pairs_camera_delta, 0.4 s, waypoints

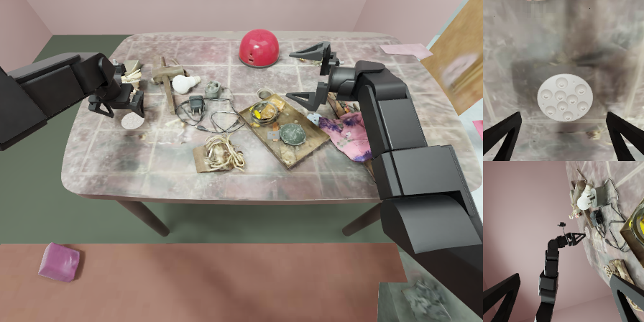R 125 -208 528, -94 -19 28, 7 70 71, 97. L -347 -142 649, 0 45 90, 100 0 0, 91. Base. Camera 531, 0 -49 -87

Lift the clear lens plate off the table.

R: position x=-3 y=-4 z=-3 rotation rx=+0.2 ry=-0.4 rz=-0.2 grip=+1 | L: position x=-1 y=+1 z=+1 rotation rx=-0.1 ry=-0.2 rz=-0.1 grip=+1 | base forward=+0 left=+0 turn_left=+0.0
